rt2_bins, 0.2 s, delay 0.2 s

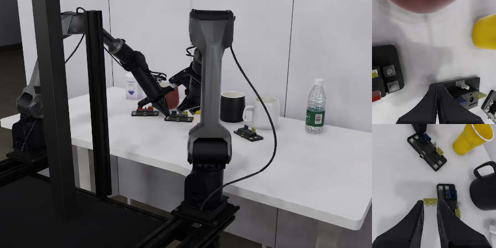R 352 -40 82, 55 45 -70, 83 -39 40, 16. L 433 129 19, 34 -37 -86, 38 -78 49, 0. Camera -826 -796 500, 79 53 -32, 56 -83 0

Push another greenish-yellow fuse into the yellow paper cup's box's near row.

0 135 151 127 156 134 93 255 128 128 128 128 128 128 255
